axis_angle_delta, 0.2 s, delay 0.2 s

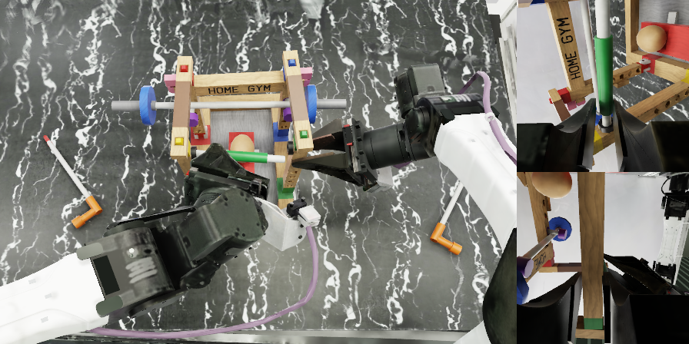R 313 -91 187, -9 88 -47, -100 -9 1, 20. L 287 26 224, 82 -27 -51, -53 2 -85, 14. Camera 61 -27 803, 34 0 -94, 4 -100 2

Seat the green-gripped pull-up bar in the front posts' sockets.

right position: 0.0 0.0 0.0; rotation: 0.49 -0.87 -0.01 0.2; gripper: 0.7
left position: 0.4 0.2 0.1; rotation: 0.03 -0.03 1.00 6.2; gripper: 0.0
